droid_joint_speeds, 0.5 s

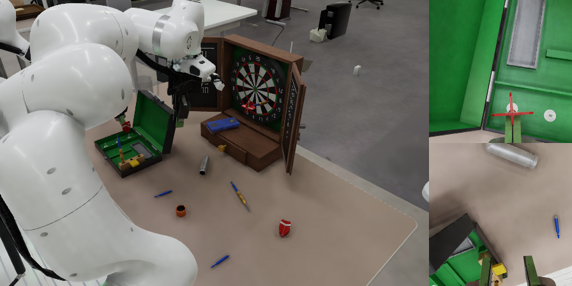R joints -75 -27 107 -98 33 100 53, 411 28 184, -13 5 -99, -42 -91 1, 29. L joints -33 -31 36 -164 -25 143 103, 362 315 63, 8 -53 -84, -99 -16 0, 2. Camera -81 -697 720, 54 61 -58, 75 -66 0

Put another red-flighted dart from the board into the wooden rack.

[-0.15, -0.18, 0.04, 0.29, -0.34, -0.07, -0.45, 0.65, 0.00, 0.00, 0.00, 0.00, 0.00, 0.00, 0.00, 1.00]
